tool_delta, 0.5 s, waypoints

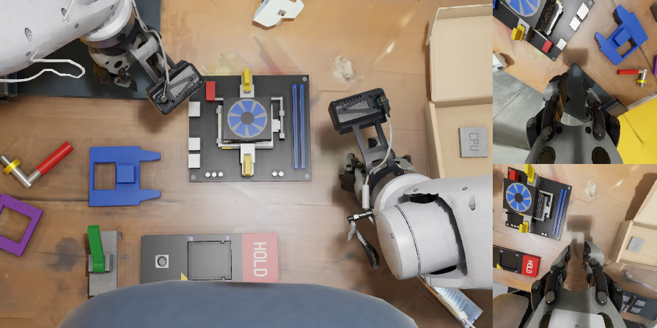R 161 909 157, -14 86 48, 96 0 29, 24. L -150 909 274, 14 98 -15, -75 0 -66, 23. Camera 1036, 0 99 16, 100 0 0

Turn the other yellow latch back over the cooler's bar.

done
